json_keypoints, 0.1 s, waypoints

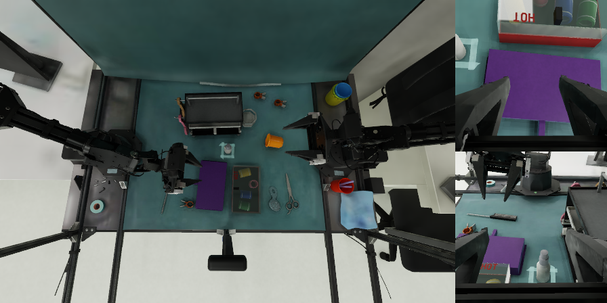R -8 -182 271, -3 99 -11, 100 3 2, 67. L -99 100 173, -9 -73 -67, -99 1 12, 44. Camera -154 5 783, 21 -1 -98, 1 -100 1
{"right": {"points": [-5.1, -301.1, 284.3, -51.5, -183.1, 270.6, 35.0, -180.6, 272.0]}, "left": {"points": [-88.5, 187.7, 254.0, -130.7, 100.0, 176.9, -67.6, 99.2, 169.5]}}

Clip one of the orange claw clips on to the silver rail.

{"right": {"points": [-5.3, -301.0, 284.6, -51.9, -183.1, 270.8, 34.7, -180.5, 272.4]}, "left": {"points": [-111.1, 196.3, 243.3, -153.5, 108.6, 166.1, -89.4, 108.0, 158.5]}}
